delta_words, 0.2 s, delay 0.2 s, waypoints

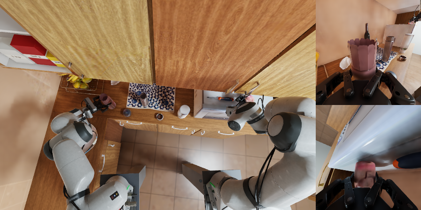R 618 1100 336, 59 56 59, -71 0 71, 69. L -400 1307 398, 73 34 59, 62 0 -78, 70. Camera 1457, 0 96 26, 100 0 0

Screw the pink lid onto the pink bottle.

R left 7 up 14 near 8 tipaway 0 close 40 L right 4 up 20 near 7 tipnear 1 close 40
